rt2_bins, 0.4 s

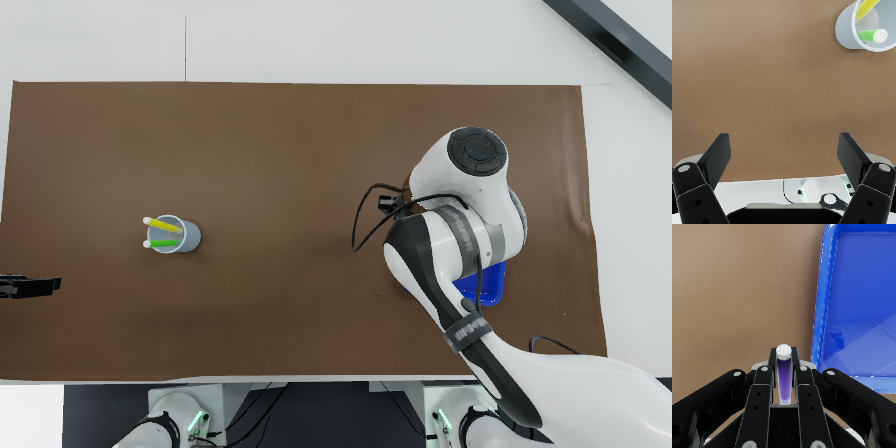R 532 -185 170, -8 4 -100, -17 -99 -2, 16. L 402 515 261, 0 0 -100, -9 -100 0, 86. Camera 442 -23 870, 10 -3 -99, -1 -100 3

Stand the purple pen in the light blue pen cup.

0 128 217 153 124 67 164 254 128 128 128 128 128 128 4
